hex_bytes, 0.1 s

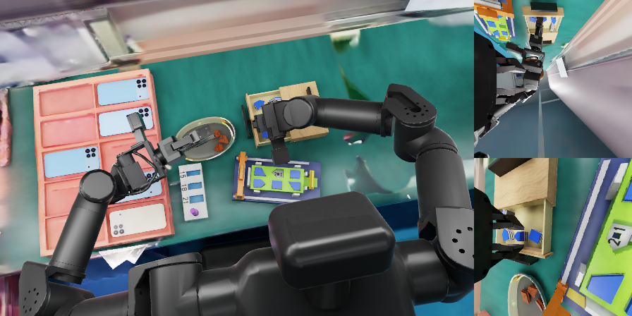R 88 1128 419, -9 94 33, -97 0 -24, 34. L -72 870 293, 89 -7 45, 0 -99 -16, 37. Camera 1175, 0 97 26, 100 0 0

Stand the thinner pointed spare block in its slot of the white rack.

81B80083C800800800AEF800800800800800800A6D
